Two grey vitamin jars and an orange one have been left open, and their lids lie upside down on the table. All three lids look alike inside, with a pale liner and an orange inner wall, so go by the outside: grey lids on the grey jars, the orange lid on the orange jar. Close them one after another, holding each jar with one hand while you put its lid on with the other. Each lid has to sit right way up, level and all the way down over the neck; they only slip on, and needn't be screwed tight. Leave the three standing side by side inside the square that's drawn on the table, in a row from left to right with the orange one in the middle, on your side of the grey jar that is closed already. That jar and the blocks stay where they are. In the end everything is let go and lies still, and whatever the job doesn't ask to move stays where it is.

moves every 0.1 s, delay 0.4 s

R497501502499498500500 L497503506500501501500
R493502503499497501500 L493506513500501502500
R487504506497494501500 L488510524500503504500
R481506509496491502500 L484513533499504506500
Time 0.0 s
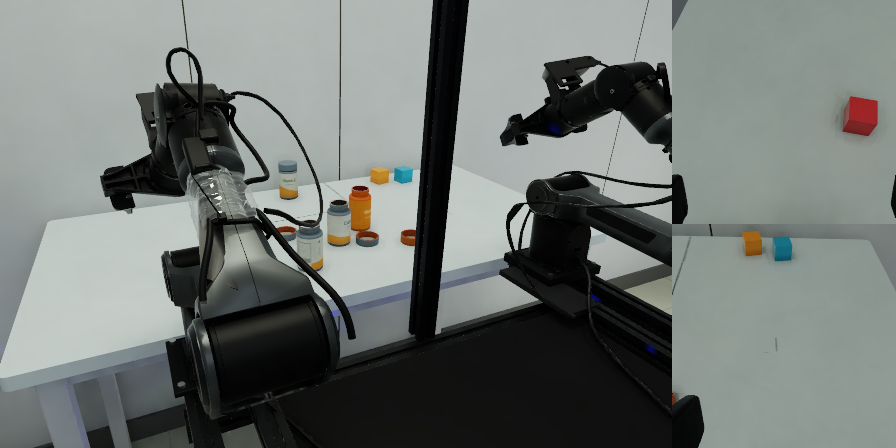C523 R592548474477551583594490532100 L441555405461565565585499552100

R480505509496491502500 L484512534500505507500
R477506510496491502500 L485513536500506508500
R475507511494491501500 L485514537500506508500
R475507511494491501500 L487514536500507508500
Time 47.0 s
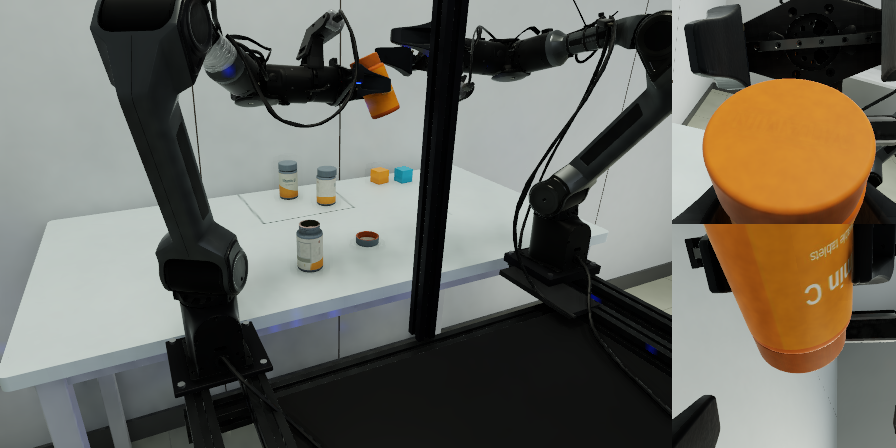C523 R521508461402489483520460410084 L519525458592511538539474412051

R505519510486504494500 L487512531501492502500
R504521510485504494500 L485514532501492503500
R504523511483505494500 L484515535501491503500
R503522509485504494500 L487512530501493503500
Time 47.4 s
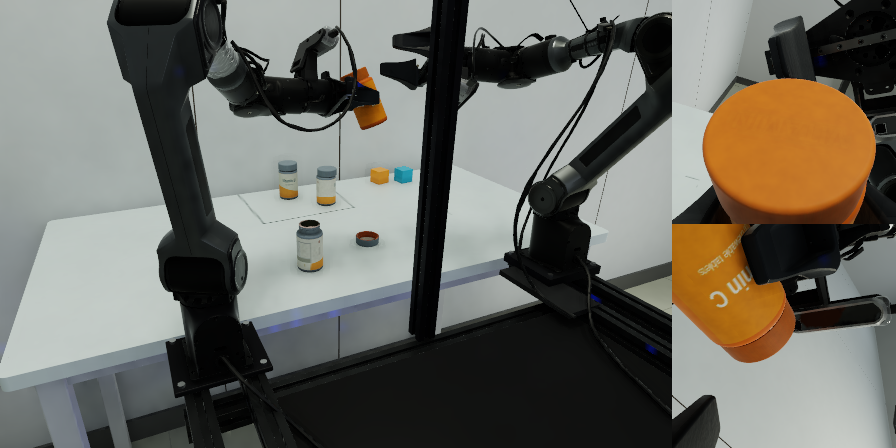C523 R523513465401491490513443419084 L515531467588514545547472416051

R502524511484505494500 L485514532501492503500
R502526513482506493500 L483516534501491504500
R502524513484505494500 L486514529501493503500
R502525513483505494500 L484516530500492504500
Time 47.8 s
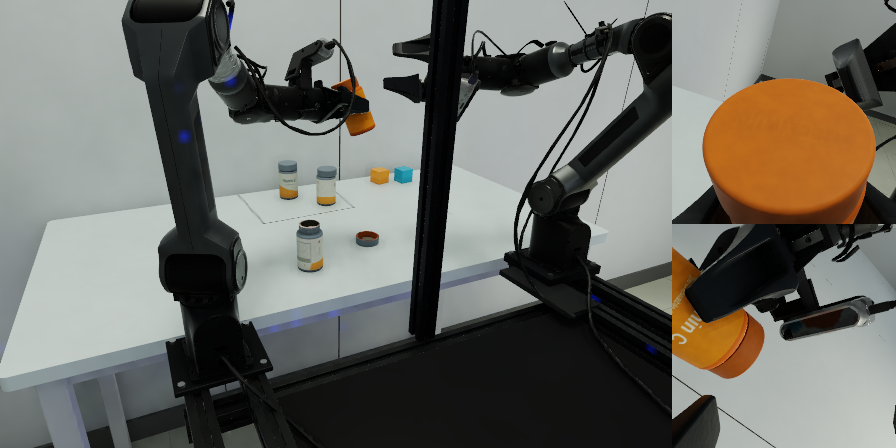C523 R524518467400494495508429430084 L511537477584517552555474420051

R502528513482505493500 L483518533501492504500
R502525511484505494500 L485515528501493504500
R502527512483505493500 L484517529501493504500
R501530512481505493500 L481519532501492505500
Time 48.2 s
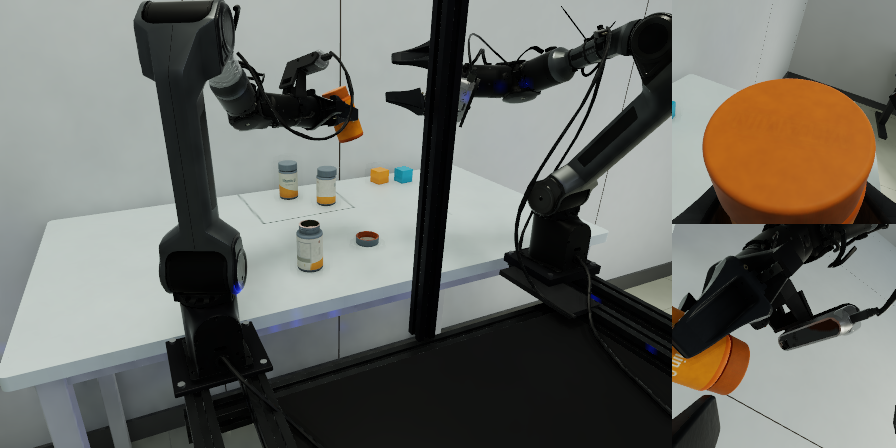C523 R525522469400498499503419442084 L506542486579520558562476425051

R501527510484505494500 L485516527501494504500
R502529510483505493500 L483518528501494504500
R502530510481505493500 L482520530501493505500
R502525509483505494500 L485516526501494504500
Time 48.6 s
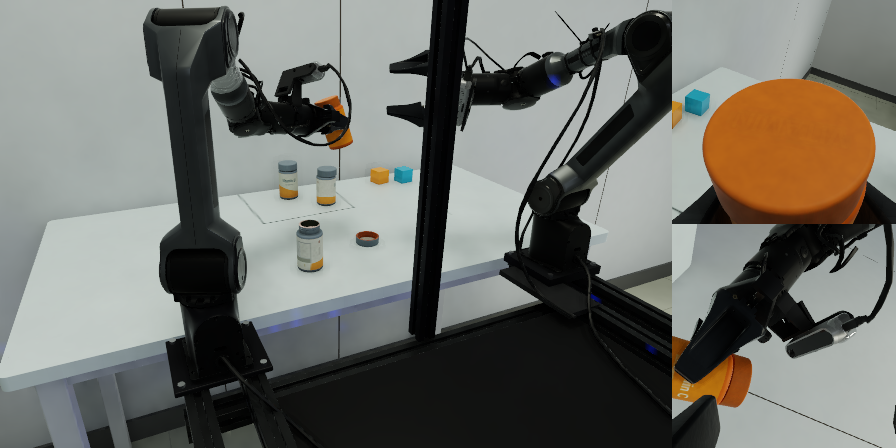C523 R525528472400502502497410457084 L501548494573523564568479430051

R502527509483505494500 L483519527500493505500
R501530509481505493500 L482522529501493505500
R501527508484504494500 L484518524501495505500
R502527508483505494500 L483521525501494505500
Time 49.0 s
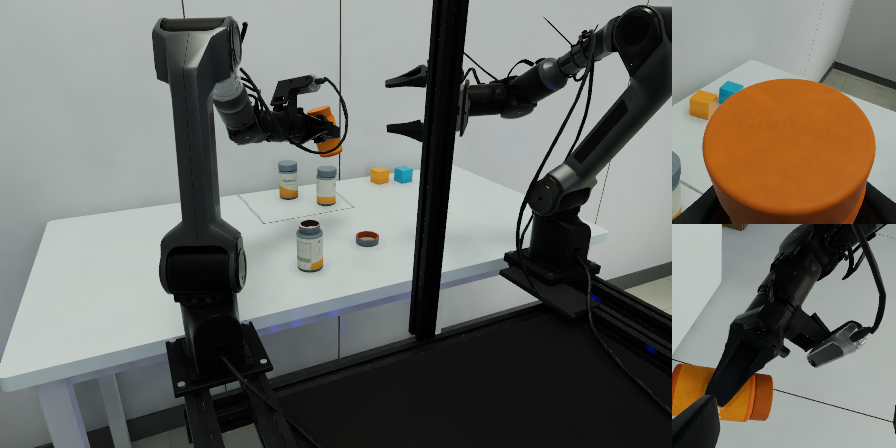C523 R525536475400509504491404475084 L496554503568527568573482434051

R502529507481505493500 L482523528500494505500
R502526506483505494500 L485519524500495505500
R502527506482505494500 L484522524500495505500
R502529505481505493500 L483525526501495506500
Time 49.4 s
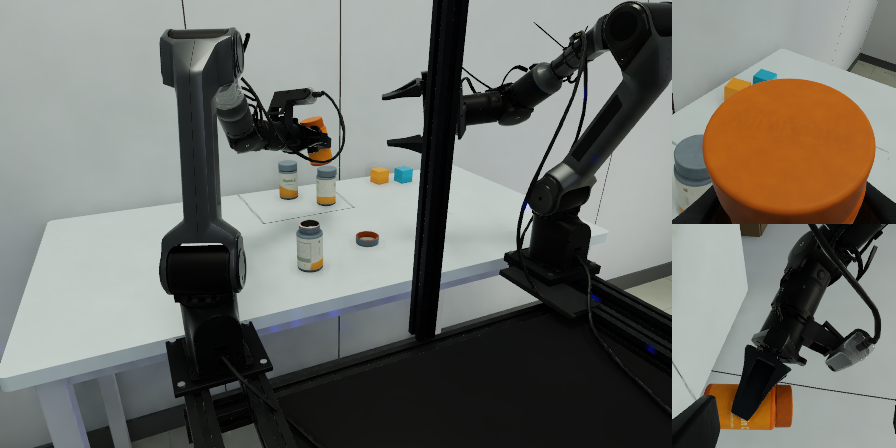C523 R525542477401514506485401493084 L491561510562530572578486439051

R502525504484504494500 L486520522501495505500
R502527504483505494500 L486523523500495505500
R502530503481505493500 L485526525500495505500
R502526503484504494500 L487521521500496505500
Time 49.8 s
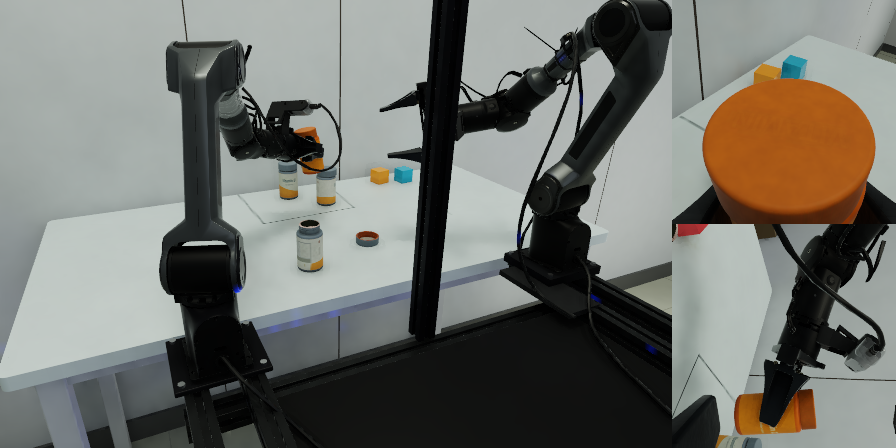C523 R524549479402520506480403511084 L487569518557534575582489443051

R502526502483504493500 L488525522500496505500
R501528502482505493500 L488528525500496505500
R502525501484504494500 L491523521501497504500
R502526501483504493500 L494526521500497504500
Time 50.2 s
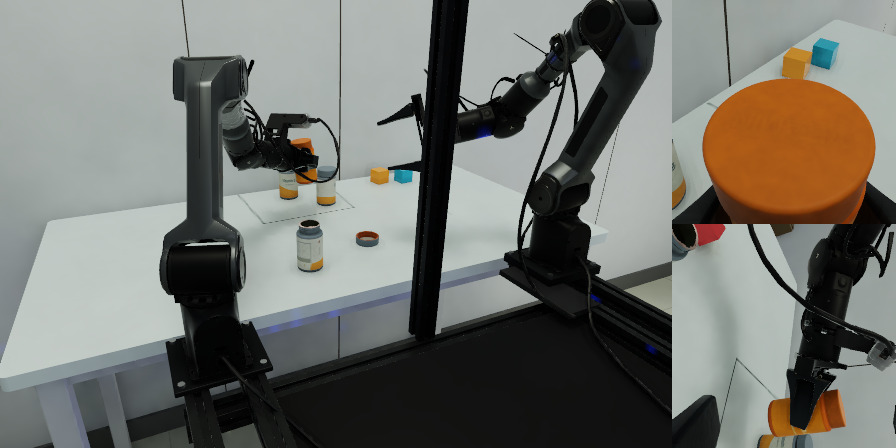C523 R524555481404526507477407530084 L483577524551537578585494447051

R502528502481505493500 L496529524500497504500
R502524501485504494500 L497521520500497504500
R501525501484504494500 L501521515500498503500
R500527501482505493500 L505520513
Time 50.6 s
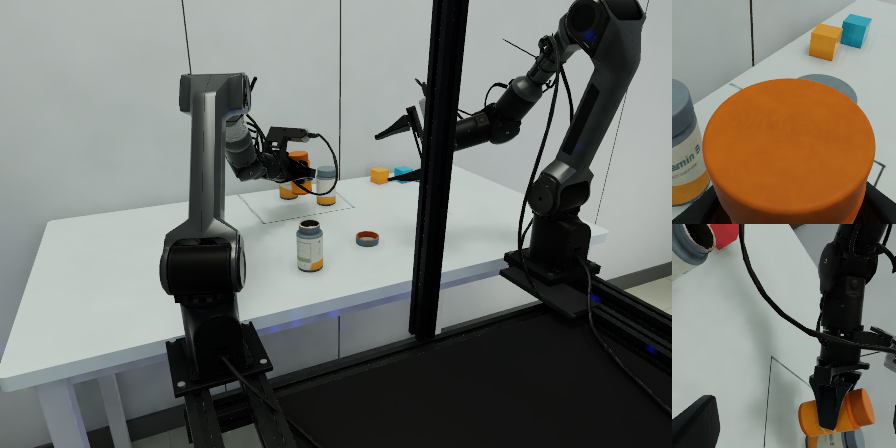C523 R524562482406532506474416547084 L480586531547540579587497450051

R500530503478506492500 L506516510
R500531504477506492500 L505514506
R500531503477506492500 L504508504
R501532502478506492500 L504503503
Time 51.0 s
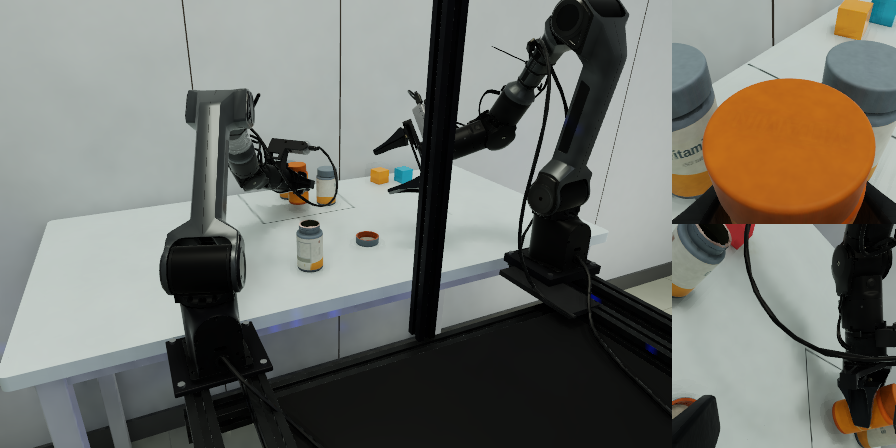C523 R524569482408538503472427563084 L478595536543542580588500453051

R501532500478506492500 L504503501
R501532499478505492500 L504503501
R500531499478505492500 L504503501
R501528498480504493500 L504503501
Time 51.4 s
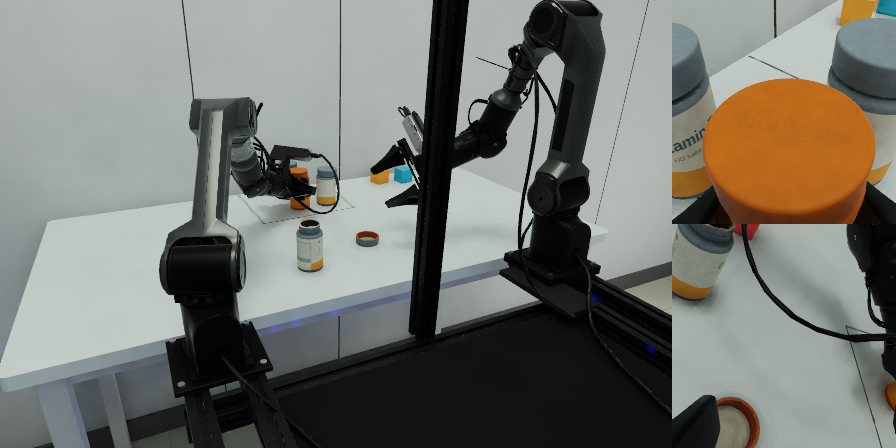C523 R523578484411545500474448582084 L478598538542542580588501453051

R502522497485503494500 L504503500
R502519496488502495500 L503503500
R502516496490501496500 L502503499
R502515496491500496500 L501503499
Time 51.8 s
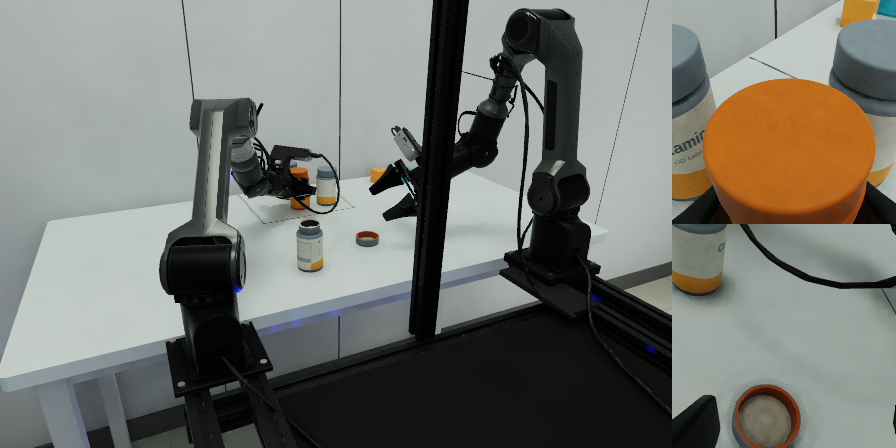C523 R523588486414550494478473594084 L478598538542542581588501453051

R502513495492500496500 L501503499
R502511495493500497500 L501502499
R502511495493500497500 L501502499
R502511495493499497500 L501502499
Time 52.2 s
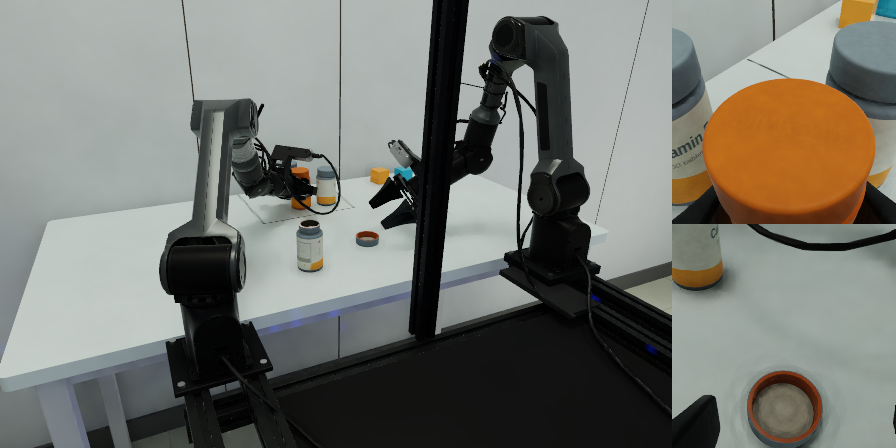C523 R523594486416553491482488598084 L479598539542541581588501453051

R502509495495499498500 L501502499
R502505495497498499500 L501502499
R502503496 L501502499
R502501496
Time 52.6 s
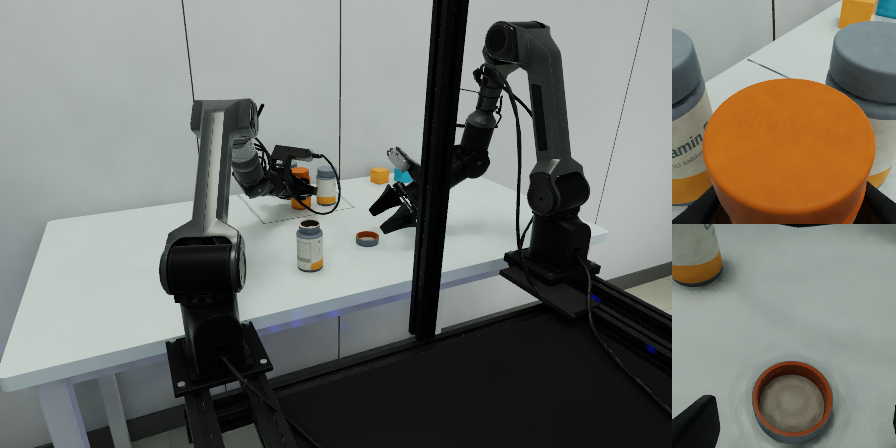C523 R522597486417554488484497599084 L479598539542541581588501453051

R502501495
R502501495
R501501496
R501501497
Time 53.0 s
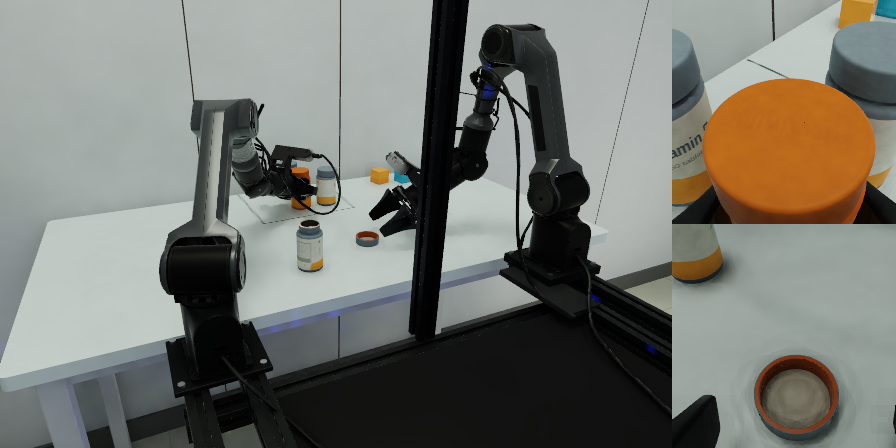C523 R522599485417555487484500599084 L479598539542541581588501453051

R501500499
hold
hold
hold
